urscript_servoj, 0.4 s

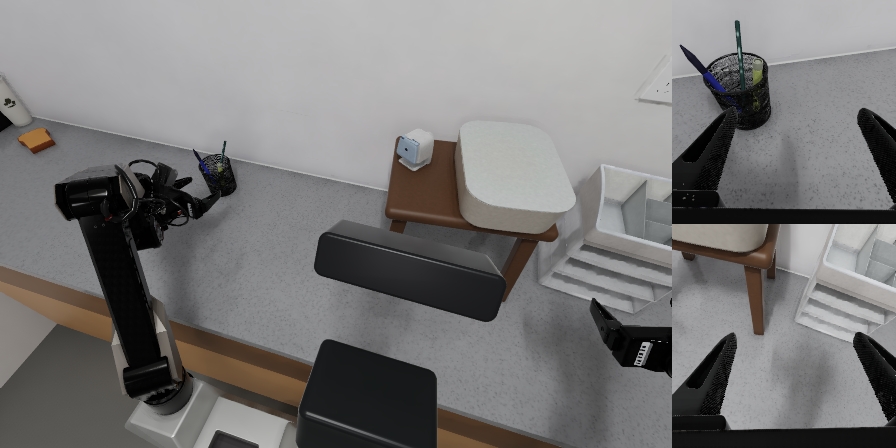R joints -20 51 -42 9 25 -21, 258 -344 316, 89 15 -43, 23 -96 16, 99. L joints 37 122 -34 -75 -50 8, 412 501 141, 95 -18 -25, -19 -98 -2, 98. Camera -46 -6 733, 59 19 -78, 30 -95 0
servoj([-0.3494, 0.8937, -0.7385, 0.1647, 0.4395, -0.3583]) # right
rq_move(2) # right
servoj([0.6402, 2.1206, -0.5883, -1.3089, -0.8678, 0.1342]) # left
rq_move(4) # left

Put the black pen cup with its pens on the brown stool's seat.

rq_move(1) # right
servoj([0.7419, 2.3007, -0.7384, -1.3275, -0.9202, 0.1364]) # left
rq_move(2) # left
